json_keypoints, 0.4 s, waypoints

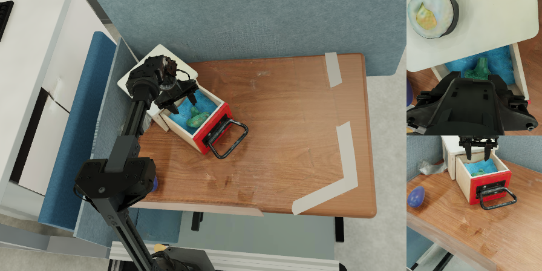R 380 39 101, -2 0 -100, 59 -81 -1, 34. Camera 15 -248 765, 38 30 -87, 17 -95 -25
{"arm": {"points": [381.8, 38.1, 221.1, 364.0, 60.6, 101.5, 395.8, 16.7, 100.8]}}

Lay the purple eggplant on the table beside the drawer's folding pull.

{"arm": {"points": [328.2, 65.2, 232.5, 309.7, 90.0, 113.0, 343.8, 42.5, 112.1]}}
